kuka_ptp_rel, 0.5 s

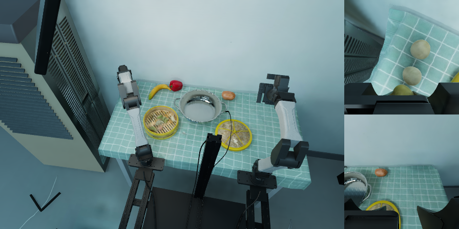R joints 0 73 76 -43 1 0, 342 -297 266, 76 -1 -65, -1 -100 0, 74. L joints 27 129 104 -44 1 1, 428 514 48, 33 16 -93, 43 -90 0, 42. Camera -490 57 1155, 59 11 -80, 17 -99 -1

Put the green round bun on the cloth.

L: PTP_REL {A1 0.01, A2 -0.08, A3 -0.11, A4 0.00, A5 0.27, A6 -0.03}
L: GRIP(65.2)
